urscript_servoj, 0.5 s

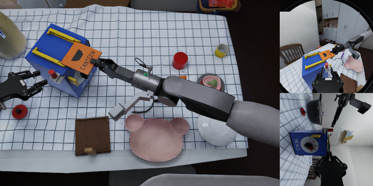R joints 50 18 -83 -79 -37 -3 -11, 473 210 225, 43 90 -2, 1 2 100, 5. L joints 24 57 -29 -92 -41 11 -68, 406 364 252, 57 -73 -38, -78 -62 1, 34. Camera 116 73 856, 37 -1 -93, -1 -100 0
servoj([0.8791, 0.3185, -1.4482, -1.3728, -0.6483, -0.0462, -0.1994]) # right
rq_move(237) # right
servoj([0.4228, 0.9975, -0.5037, -1.6121, -0.7139, 0.1888, -1.1855]) # left
rq_move(133) # left

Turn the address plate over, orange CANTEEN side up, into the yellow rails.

servoj([0.8843, 0.2688, -1.4489, -1.3109, -0.6515, -0.0565, -0.2148]) # right
rq_move(254) # right
rq_move(125) # left
